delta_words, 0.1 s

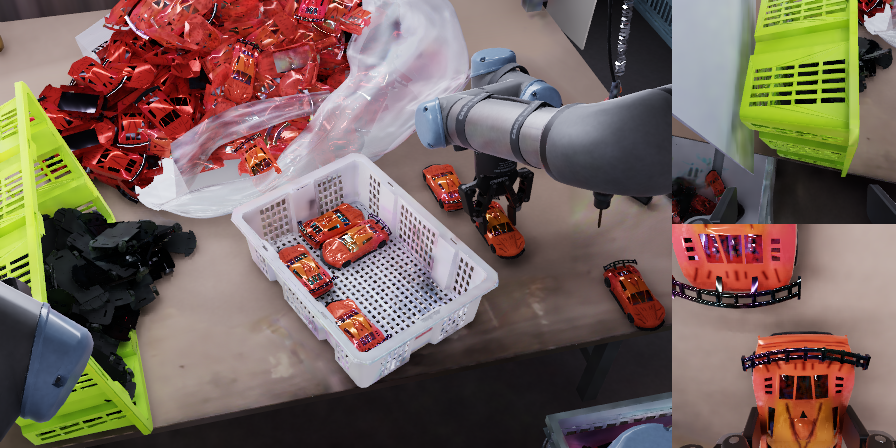R 298 1059 988, 12 94 -33, 94 0 35, 58. L -384 670 475, -21 87 44, 90 0 43, 87. Camera 1095, 0 73 68, 100 0 0

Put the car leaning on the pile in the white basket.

R left 16 up 71 near 3 cw 6 close 28 L open 1
